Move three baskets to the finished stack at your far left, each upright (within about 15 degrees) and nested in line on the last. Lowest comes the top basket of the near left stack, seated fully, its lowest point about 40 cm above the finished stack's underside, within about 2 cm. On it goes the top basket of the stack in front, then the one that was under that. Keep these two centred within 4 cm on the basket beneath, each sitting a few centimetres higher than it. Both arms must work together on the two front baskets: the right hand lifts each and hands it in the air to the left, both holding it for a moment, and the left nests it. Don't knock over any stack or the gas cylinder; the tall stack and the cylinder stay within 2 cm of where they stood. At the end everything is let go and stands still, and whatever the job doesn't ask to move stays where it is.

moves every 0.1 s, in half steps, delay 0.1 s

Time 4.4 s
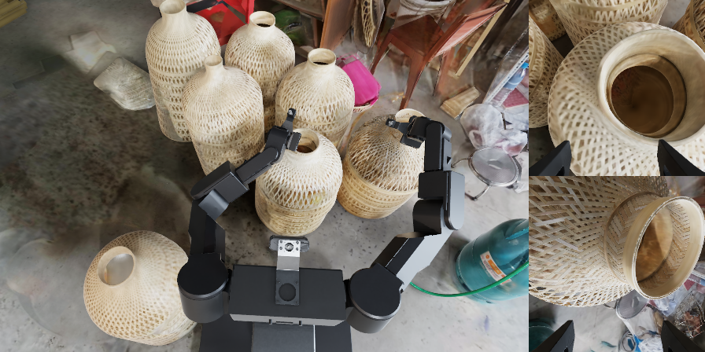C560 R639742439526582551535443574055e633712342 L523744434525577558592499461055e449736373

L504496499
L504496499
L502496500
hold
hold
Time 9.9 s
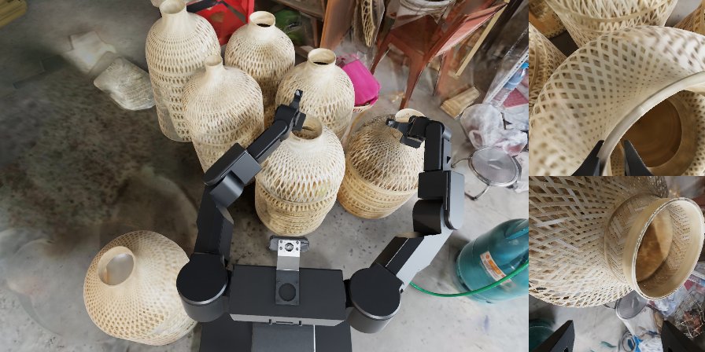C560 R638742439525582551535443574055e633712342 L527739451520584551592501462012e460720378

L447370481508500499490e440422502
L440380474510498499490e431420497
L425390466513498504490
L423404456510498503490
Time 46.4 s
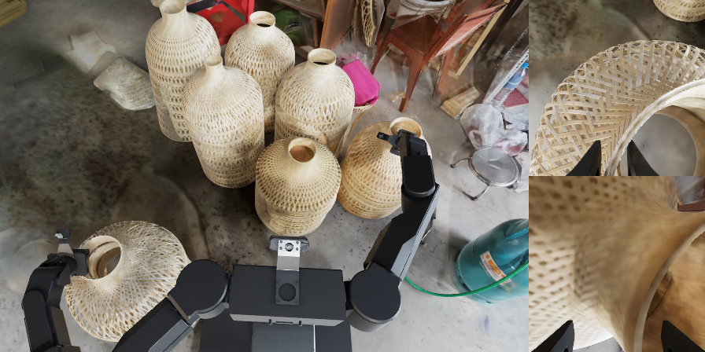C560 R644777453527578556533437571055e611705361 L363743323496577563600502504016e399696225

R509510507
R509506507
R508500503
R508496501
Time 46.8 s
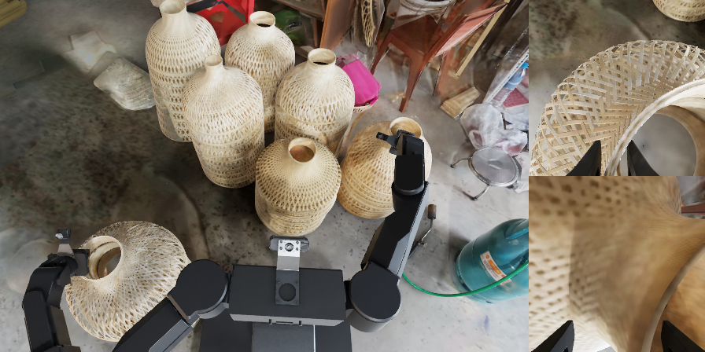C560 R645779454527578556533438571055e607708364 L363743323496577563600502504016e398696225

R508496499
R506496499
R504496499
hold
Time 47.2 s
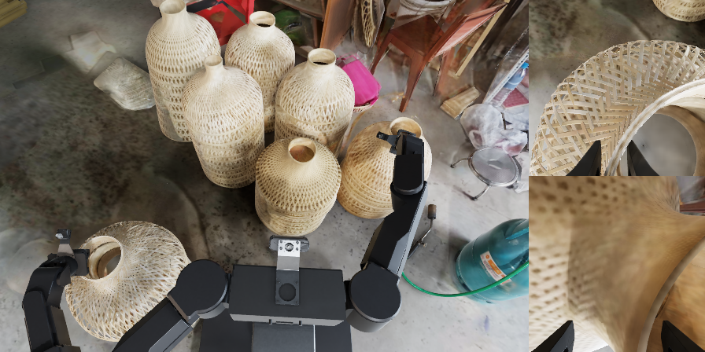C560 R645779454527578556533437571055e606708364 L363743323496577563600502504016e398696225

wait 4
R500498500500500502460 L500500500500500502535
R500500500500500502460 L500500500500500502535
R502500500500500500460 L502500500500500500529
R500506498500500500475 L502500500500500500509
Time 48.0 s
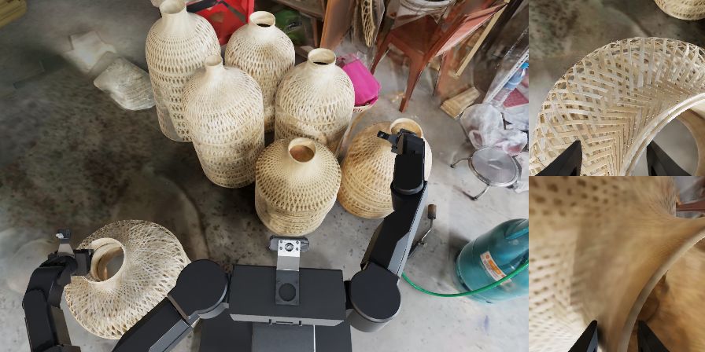C560 R645777455527578556533437570025e606708364 L362743323496578563600502504045e398696225

R500508498500500500476
R500506498500500500476
R500506498
R500506498
R500506498
R496504488494500503490 L502472488
R491500481489500506490 L504446473
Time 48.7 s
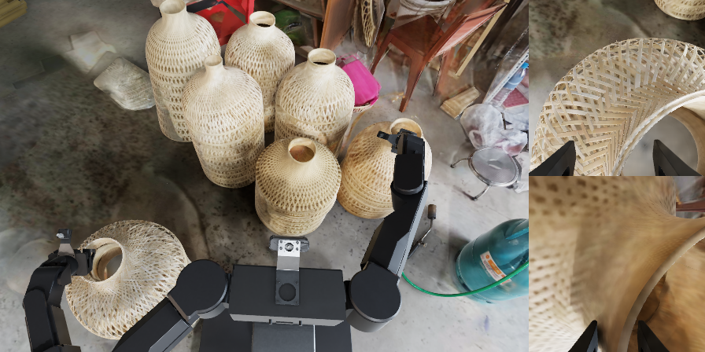C560 R645777455528578556533437571025e606707364 L363743323496578563600502503049e399695224

R489494475485500508490 L504424473502500502500
R485490478487500508477 L505428475
R483480482489498510479 L512428498500504502500
R481474480487498510480 L518430512
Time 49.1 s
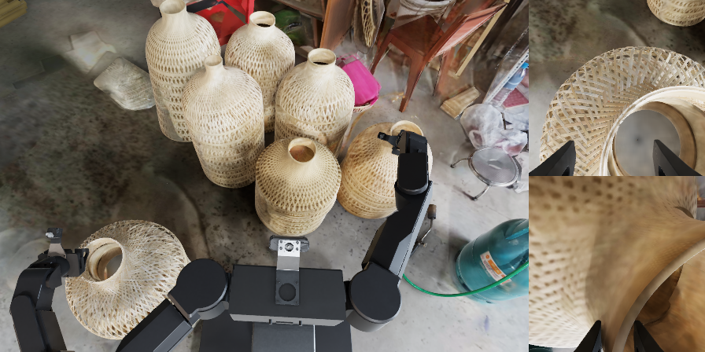C560 R644777450525584548536446576019e608705363 L365729320498577564600501503049e402690222

R485462482487500508482 L519432522498504502500e502450514
R486454484489498508483 L524434527498506502500e498450518
R490438489493500507485 L525438533498508502500
R493426491495500507487 L527436537500508500500
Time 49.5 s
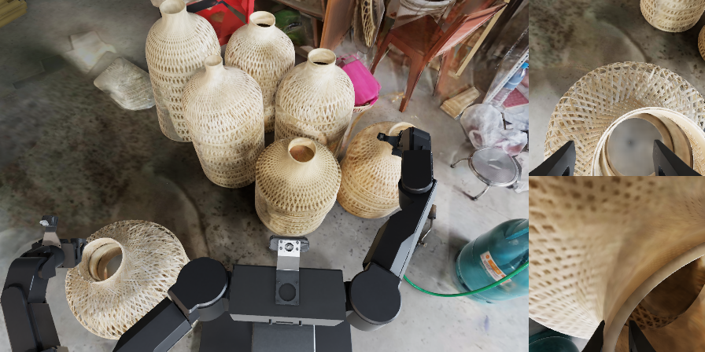C560 R641775443520591537538458583012e609701362 L369716323499576564600501501049e403682224

R497408496499502506489 L525436537500506500500
R498396498501502506491 L525438535498506502500
R498392498504502503492 L527438535498508500500
R495396495506502501493e545448460 L527438539500508500500
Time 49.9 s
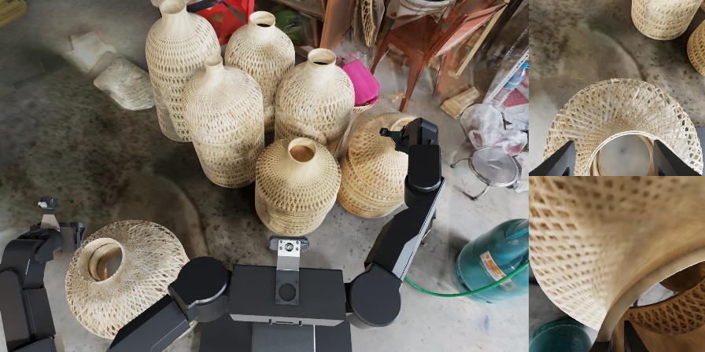C560 R639764440518594530539465585007e612694359 L374703330502576564600500497049e401677228

R490402489506498503493e549454455 L524442543500508502500
R485402490507498507493 L526444543500508500500
R483400492506496503493 L529450549502510500500
R485396494508496501493 L529456553502512502500
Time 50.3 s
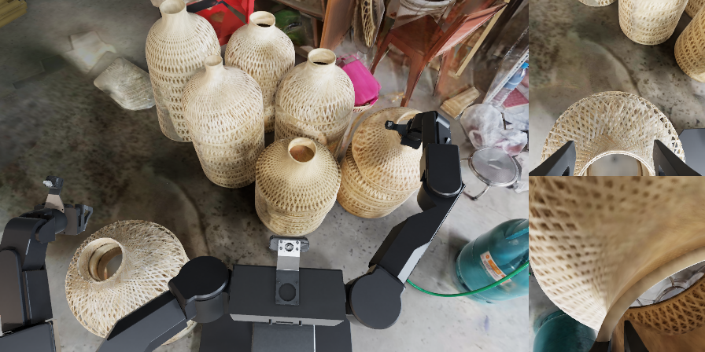C560 R638750436518594530540465585007e619686352 L381692338506576564600500490049e399671234

R486398488506498503493 L534462556500514500500
R488400483506500503493 L536466558500514500500
R490402483508500501493 L536470560500514500500e465494557
R487402481508498501493 L538472559500514498500e465498559
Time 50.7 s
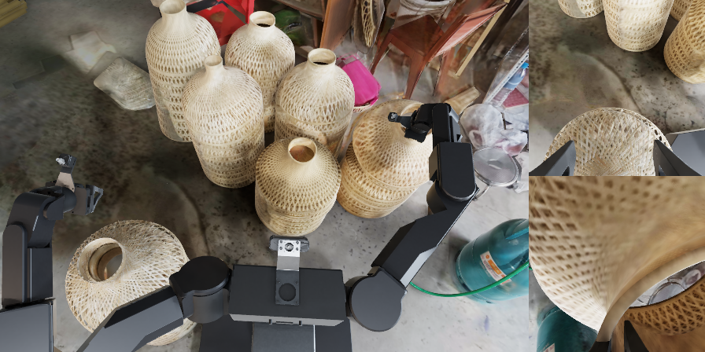C560 R636735433518594530541465585007e623680347 L388686348512577563598501481049e394668243

R487402478506498501493 L538470561502516498500
R487404476506496501493 L536472558500516500500
R486408474506498499493 L536470560502514498500
R488412467 L536470560502514498500
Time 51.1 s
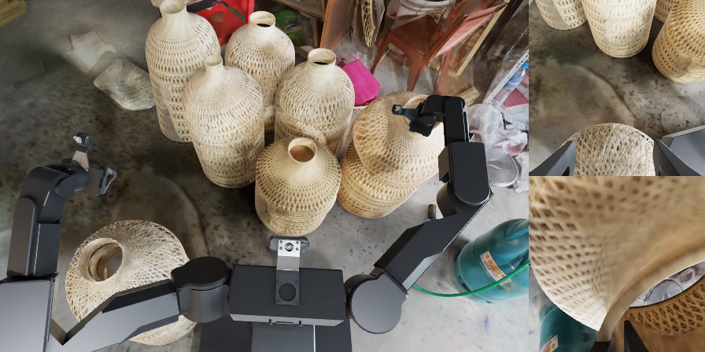C560 R632721428517594531540465584007e626674341 L397680359519577562595501470049e389666255

R485414466e515464460 L536472560500514498500
R483414464506496499493 L536472560500514498500
R479418462506496499493 L534472560500514498500
R476420459504496499493 L534472560500514498500e499474569
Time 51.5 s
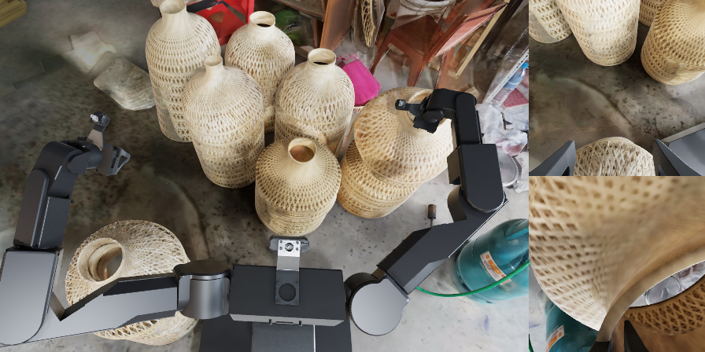C560 R629708422517593531540464584007e628668335 L406675370525577559591501459049e387661267

R466430454504492499493e499442450 L532470560502512498500e503472568
R460438455504492499493e497442448 L536468560502514498500
R455444448503490496493 L532470560500512498500
R449456450504488497493 L532466560500510502500e521462568
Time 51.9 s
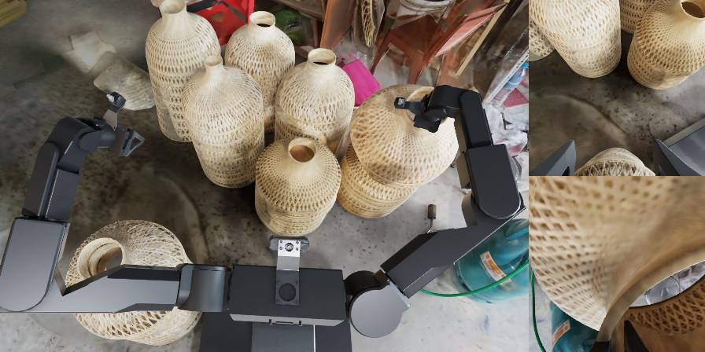C560 R622698414515593532538464585007e628660327 L415671381533577555586499449049e388655280

R445466447502486500493 L534464558502512502500e517476568
R443464449502488500493 L540470559502516498500
R441464449502486500493e498466456 L545474552500514498500
R441464449504486497493e494464456 L553474547502514502500
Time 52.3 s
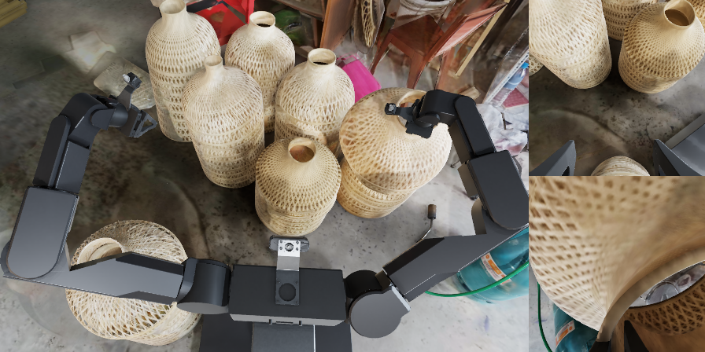C560 R611694405512594532533466588007e630656320 L423666391539577551579499439049e393649293

R439466452504488497493 L561480532504516501500e511496549
R431470455502486500493 L566490524504516501500e500508546
R432476459500486498493 L570498513504520499500
R430474461502486498493 L570506507502520500500
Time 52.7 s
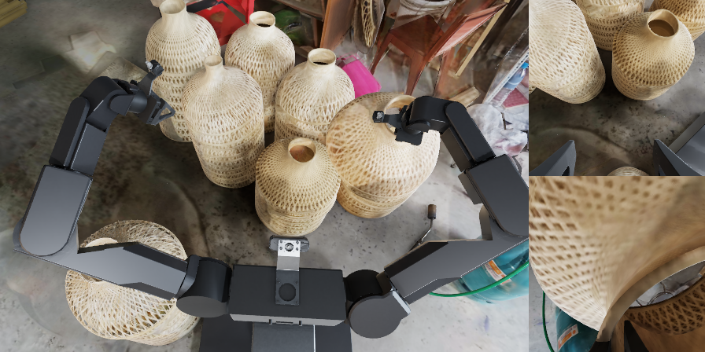C560 R600691396509594532527467590007e629652315 L436662397545576548572502430049e397645302

R425476466501486496493 L579506504501522504500
R419478466501486496493 L587506501501522504500e510502541
R417480469501486496493 L583506501501522504500e504510544
R417478469499484496493 L581512499500524502500
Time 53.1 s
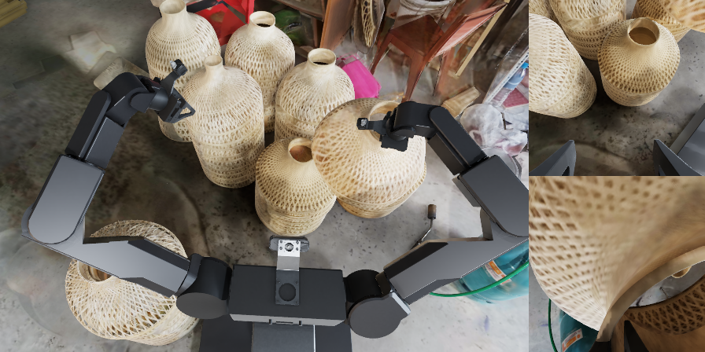C560 R587691391507595530522469592007e627648314 L451662397550575543562504421049e399644307

R417476471502484498493 L575510500500520502500
R417476471504486497493 L583504499503522504500
R421478468502486498493e459460493 L585506499503524504500e518502548
R419480468501484496493e455458496 L581510501500522502500e515512554
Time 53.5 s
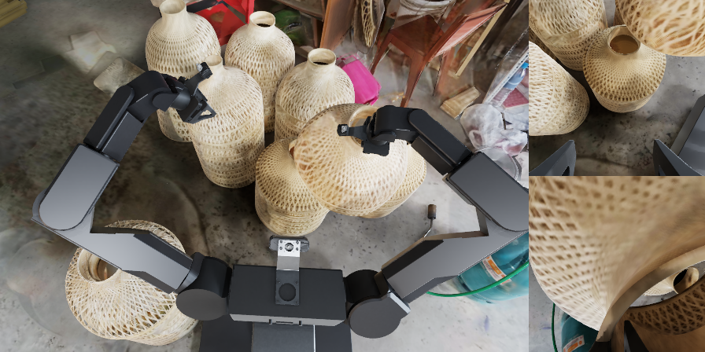C560 R573691386504596528516472595007e622644316 L465663397555575537550507414049e403643314

R421480468501486496493 L579512502500522502500
R423486468500488498493 L579508502503522504500
R423482468502486498493 L581502501504522501500
R421480468501486496493 L577504506502520502500e530508557
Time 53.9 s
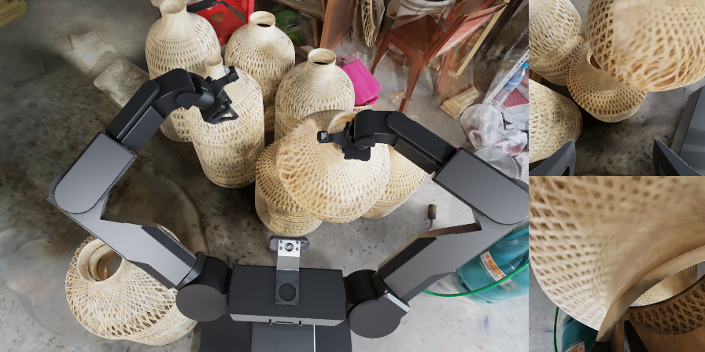C560 R559691380502597525510475596007e614639318 L481664396559575529535508407049e407643323

R421480468502486498493 L572504511500518502500e530514561
R421482470502486498493 L576502508500520498500
R423482468502488498493 L576500508502518502500
R425484470502488498493 L573496506504518499500
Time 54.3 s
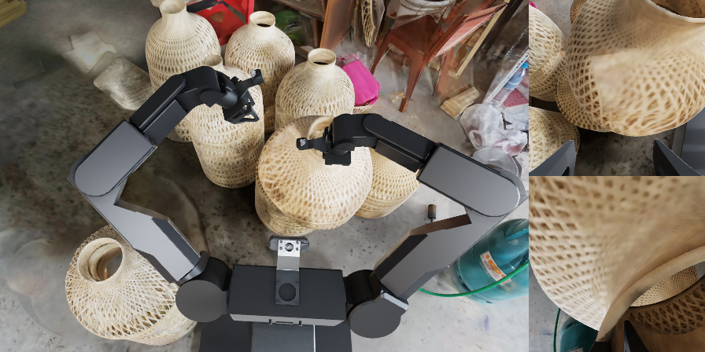C560 R544690376501597522503478597007e606634320 L496666396561576521522509403049e414644333

R450482476504490497493 L545498508502510500500e522516542
R466484484504492497493 L534502512502508500500e514524543
R472482486504494499493 L538500509499510496500
R468484486504494499493 L538500511502508500500
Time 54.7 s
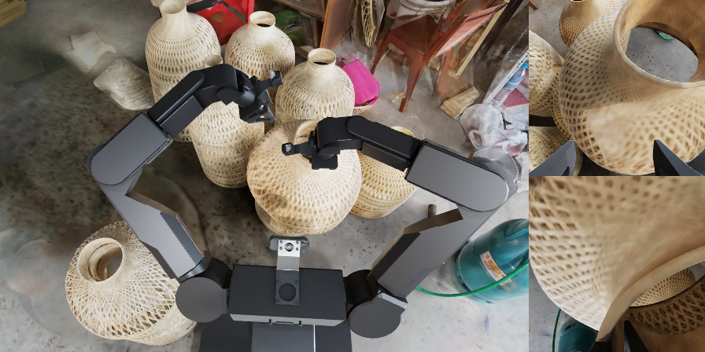C560 R536690372500598521499479598007e600632321 L506666396563576517513511401049e419645339

R470484488504494499493 L539496505502508500500
R481484490e480482483 L519498508e506522529
R487482494e483484482 L511500511500502498500e500528530
R496482497 L517502508499506494500
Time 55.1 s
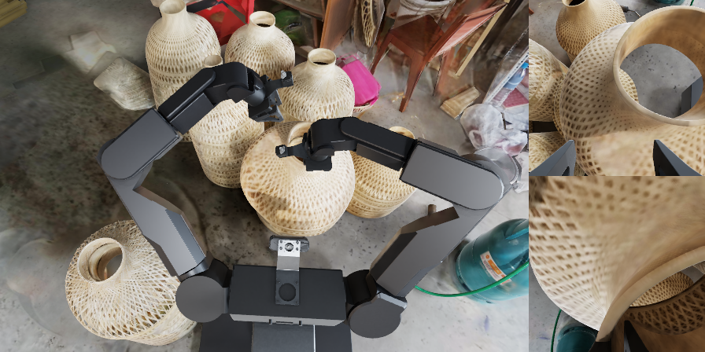C560 R532690371499598521497479598007e598631321 L511666396563577515508513401049e423645343

R496486497 L513500510
R496488497 L519496508500502500500
R496488497 L521500507500504500500e513516524
R496490497 L519500508e512520527
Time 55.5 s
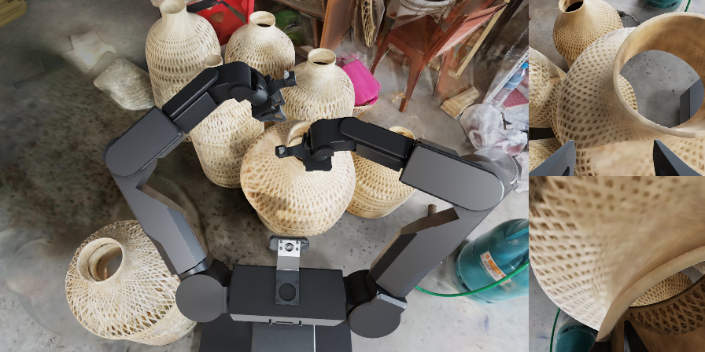C560 R532689371499598522496478598007e597630320 L514666396563576513505513401049e424647346

R498494498 L513502508498502498500
R498496500 L505500507
L505496507
L503498506
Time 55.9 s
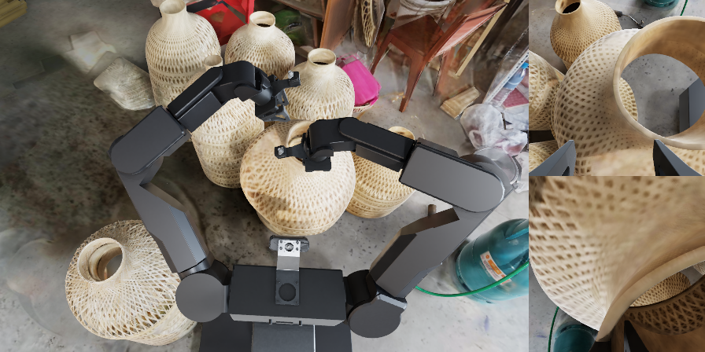C560 R532689370499597522496478597007e596629320 L516666397563577512504512401049e425649348

L503498506
L503498506
L503500504
L503502504
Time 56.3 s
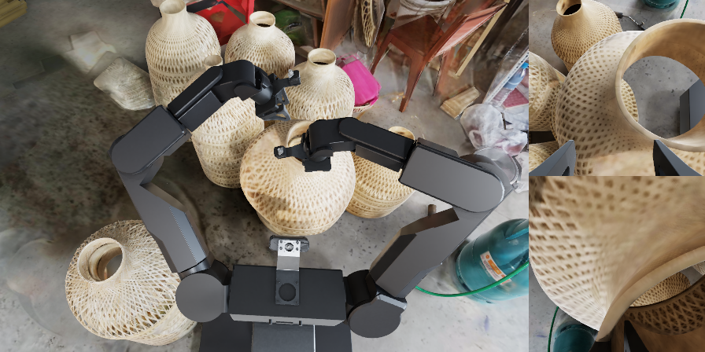C560 R532688370500597522496478597007e596629319 L516666397564576512504512401049e426649349

hold
hold
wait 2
L522518497504500499500
L546536494508500501500
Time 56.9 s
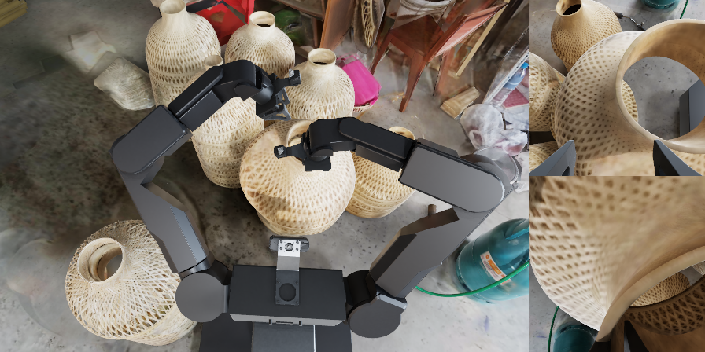C560 R532688370499597522496478597007e596629319 L517666398564576513505513401049e426649349

L560556484507504507500
L564562477505506507500
L538544485503504506500e517510518
L523540493501502506500
